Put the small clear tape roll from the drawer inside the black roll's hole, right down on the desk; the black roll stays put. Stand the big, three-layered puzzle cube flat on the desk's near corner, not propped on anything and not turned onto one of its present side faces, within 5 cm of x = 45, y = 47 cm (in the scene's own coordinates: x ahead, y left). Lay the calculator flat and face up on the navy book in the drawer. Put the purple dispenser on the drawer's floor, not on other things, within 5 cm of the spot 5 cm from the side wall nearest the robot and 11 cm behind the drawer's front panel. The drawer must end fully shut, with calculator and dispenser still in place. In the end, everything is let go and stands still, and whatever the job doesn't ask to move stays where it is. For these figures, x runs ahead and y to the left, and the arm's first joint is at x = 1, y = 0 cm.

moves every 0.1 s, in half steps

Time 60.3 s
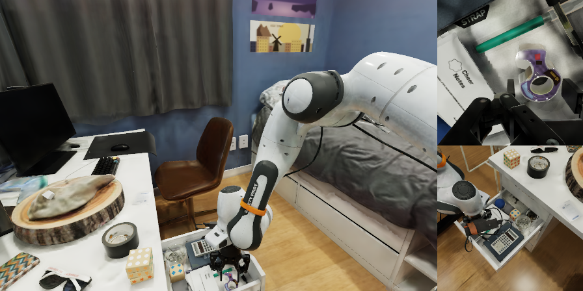C522 R503683381497599483600502492057e559521369

R531358502499502496500
R551350508499504494500
R587374523500534492500
R614402535504564489500
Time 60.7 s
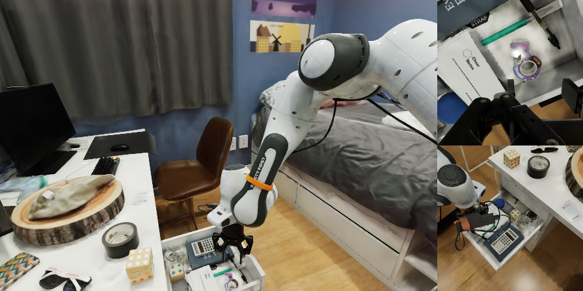C522 R507665385496599485599502485057e565505367

R639442546503586487500
R649472557508596488500
R630510552508600490500
R608538547511602492500
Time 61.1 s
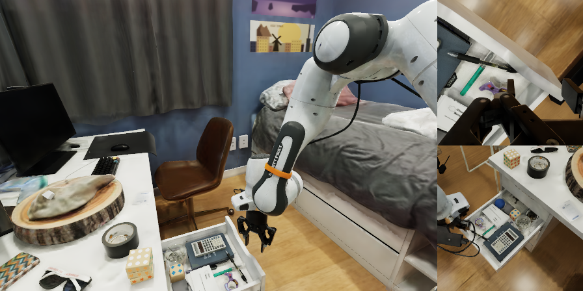C522 R529661394496599490582498442057e571498366

R565570529511598494500
R532596516511592494500
R503608504509576494500
R488610501507564494500
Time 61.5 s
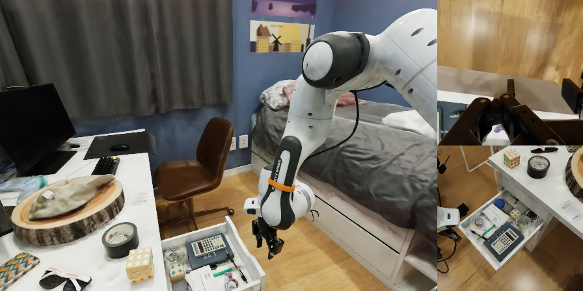C522 R537671395496600496550498413057e567504367

R486584509505542495500
R490556519505526497500
R495532524506514499500
R499516525504510499500
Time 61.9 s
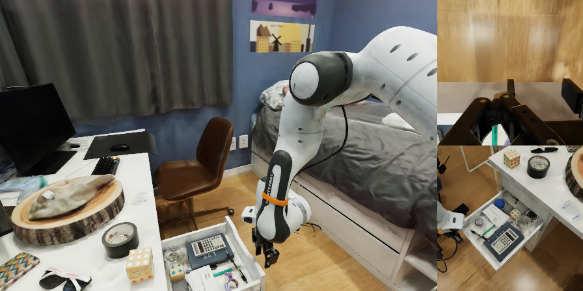C522 R535678394497600497539499408057e561511368

R500512520504508499500
R497512517504508499500
R498512511502506498500
R497512505
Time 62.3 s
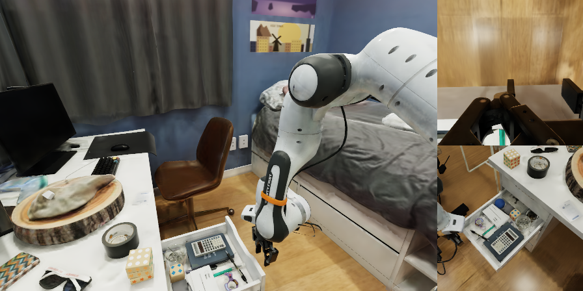C522 R535679396497600498536500407057e561512368

R496508501
R498504500
hold
hold
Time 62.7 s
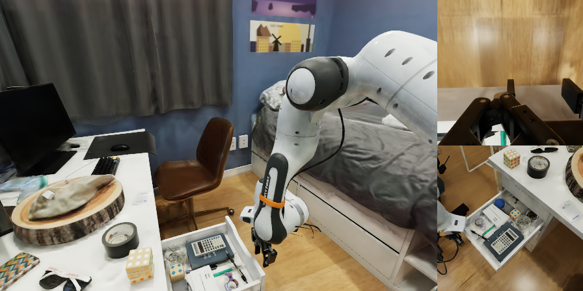C522 R535680397497600499536500407057e560513368

R504498499
R504498499
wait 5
R497498495
R491498494
R479498488
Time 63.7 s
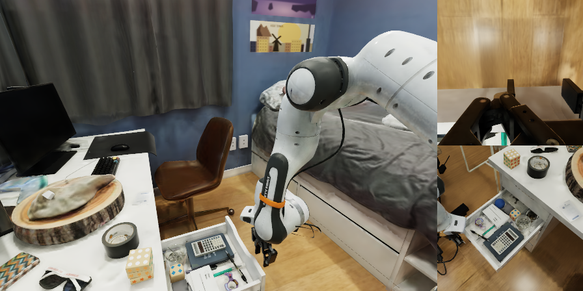C522 R535680397497600499536500407057e559513367

R466500485
R453500479
R446500479498500502500
R435500475497500507500
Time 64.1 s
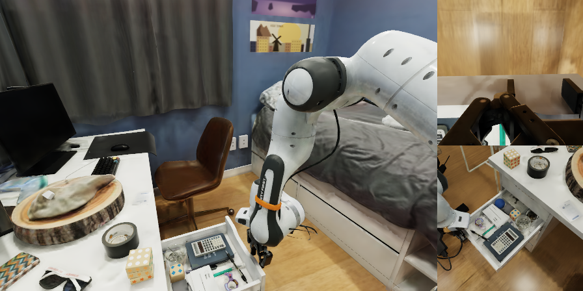C522 R530680394497600499537500407057e557513366

R429502474496500509500
R409504466493500516500
R385504457492500520500
R365504451491500524500
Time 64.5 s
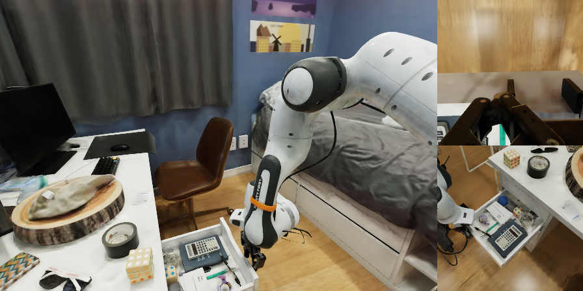C522 R521680391492600497536500407057e556514366

R356504445489500527500
R352506445489500527500
R354506445490500529500
R356506446490502529500
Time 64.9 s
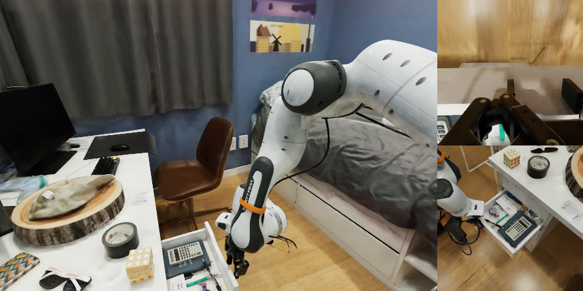C522 R503680384482598492537499407057e557518367

R358506448490502529500
R361506450490502529500
R361508452492502528500
R359508452492500528500
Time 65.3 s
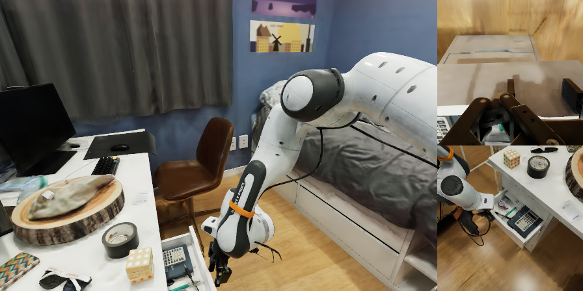C522 R486680377471595487536498407057e556524368

R359508452492500530500
R361508454492500530500
R364506455492500530500
R378506462494500528500
